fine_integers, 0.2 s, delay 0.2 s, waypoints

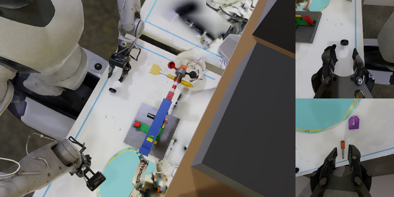R 254 -326 58, 14 -5 -99, -36 -93 -1, 32. L 180 80 53, 8 -86 -50, -100 -8 -1, 48. Camera 508 -254 1199, -13 26 -96, 90 44 0
25386,-32601,5799,30575,-5753,2361,3238,18009,8008,5313,16576,-15301,9660,4816

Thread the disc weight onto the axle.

25385,-32518,4443,30557,-5620,2307,3160,17999,7998,5319,16712,-15165,9581,4942
